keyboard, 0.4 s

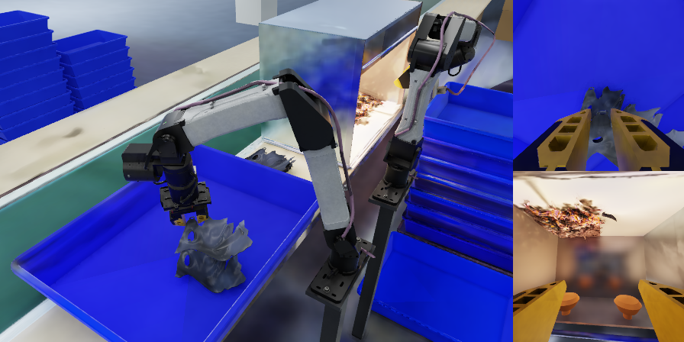R 472 456 1205, -68 55 48, -56 4 -83, 94. L -150 575 651, 2 98 20, 98 -6 20, 25. Camera 686, 0 56 83, 100 1 0

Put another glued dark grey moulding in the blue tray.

L> a48 f30 s89 i1 q1 j3 x10
